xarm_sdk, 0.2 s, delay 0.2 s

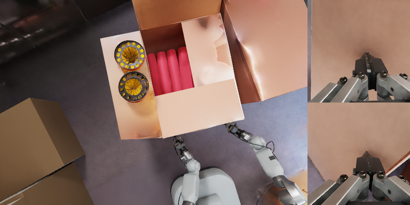R 559 -249 415, 70 50 -51, 68 -67 29, 0. L 567 151 426, 90 23 -38, 38 -84 39, 0. Camera 723 268 1794, 8 -2 -100, -24 -97 0
right.set_servo_cartesian([559.1, -249.2, 414.6, 150.2, -54.3, 70.5])
right.set_gripper_position(0)
left.set_servo_cartesian([567.3, 151.0, 426.3, 134.0, -56.8, 65.4])
left.set_gripper_position(0)

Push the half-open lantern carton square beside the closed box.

right.set_servo_cartesian([589.9, -267.5, 442.9, 145.2, -55.9, 73.3])
left.set_servo_cartesian([586.5, 121.8, 451.1, 128.3, -56.9, 68.8])
